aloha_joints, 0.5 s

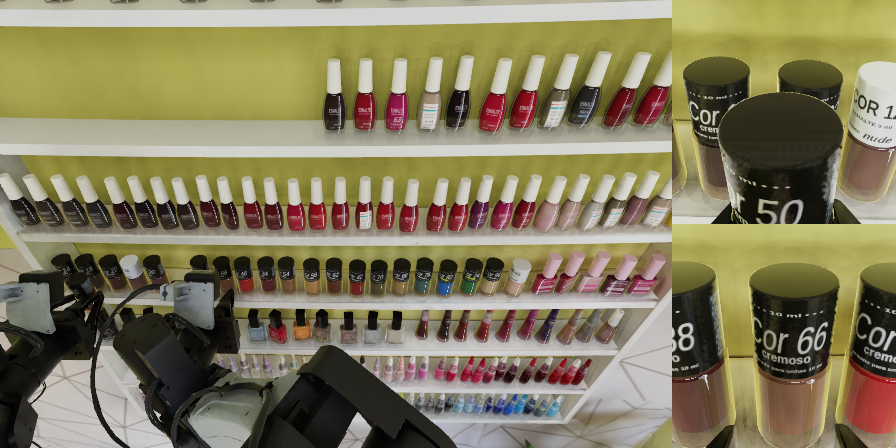R joints 57 148 102 29 57 15, 450 194 22, 99 -1 -16, -1 -100 0, 33. L joints 28 108 31 65 28 5, 418 385 50, 98 -1 -18, 0 -100 2, 28. Camera 50 -14 505, 77 3 -63, 3 -100 -1
[0.493, 1.880, 0.541, 1.133, 0.495, 0.079, 0.28, 0.999, 2.584, 1.776, 0.506, 0.988, 0.254, 0.33]

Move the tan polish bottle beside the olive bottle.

[0.493, 1.880, 0.541, 1.133, 0.495, 0.079, 0.17, 0.969, 2.605, 1.823, 0.491, 0.950, 0.226, 0.33]
